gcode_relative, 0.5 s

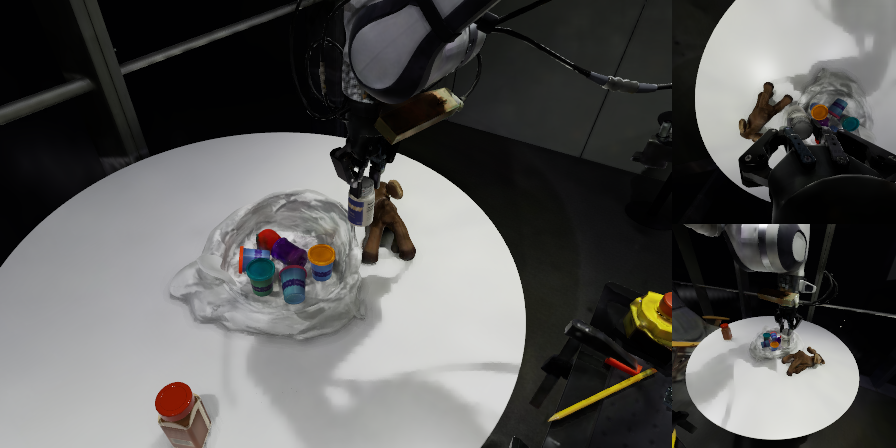R 595 -39 182, 2 0 -100, 16 99 0, 39. Camera 254 444 608, 49 -58 -65, -77 -64 0

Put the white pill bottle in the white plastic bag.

G91 G1 X62.7 Y19.7 Z4.1 A0.2 B0.1 C-0.6 S0.0
